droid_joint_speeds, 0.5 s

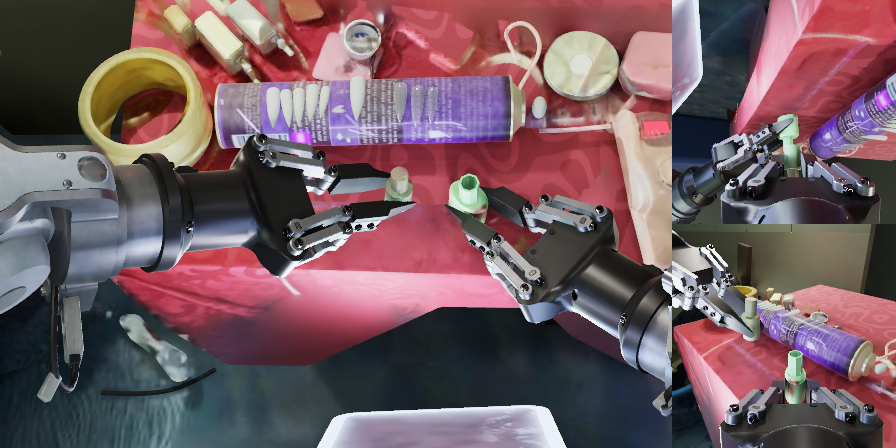R joints -47 69 4 79 13 -14 -32, 589 -20 15, 62 67 -40, 73 -68 0, 22. L joints -30 -56 111 -77 93 21 -23, 571 29 74, 30 -79 -54, 93 36 1, 19. Camera 299 2 704, 37 10 -93, 4 -99 -10

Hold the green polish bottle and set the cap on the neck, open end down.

[0.01, -0.02, -0.03, 0.00, 0.03, 0.01, 0.02, 1.00, 0.17, -0.01, -0.15, 0.13, 0.03, 0.10, -0.09, 1.00]
